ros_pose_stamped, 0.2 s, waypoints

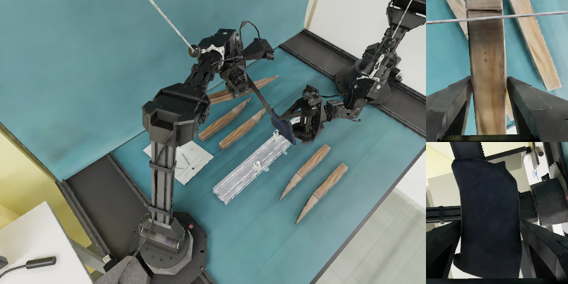R 16 35 177, 45 89 -2, -24 10 -97, 47. L 214 33 157, -8 -15 -99, -92 38 1, 27. Camera -211 496 792, 42 -37 -83, -66 -75 0
right_pose: {position: {x: 0.0159, y: 0.0349, z: 0.1774}, orientation: {x: -0.667, y: 0.254, z: -0.072, w: 0.697}}
right_gripper: {position: 0.0474}
left_pose: {position: {x: 0.2139, y: 0.0334, z: 0.1565}, orientation: {x: 0.554, y: -0.828, z: 0.040, w: 0.072}}
left_gripper: {position: 0.0272}

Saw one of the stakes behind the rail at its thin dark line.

right_pose: {position: {x: 0.0580, y: 0.0282, z: 0.1718}, orientation: {x: -0.663, y: 0.281, z: -0.105, w: 0.686}}
right_gripper: {position: 0.0034}
left_pose: {position: {x: 0.2139, y: 0.0335, z: 0.1563}, orientation: {x: 0.554, y: -0.828, z: 0.040, w: 0.073}}
left_gripper: {position: 0.0000}
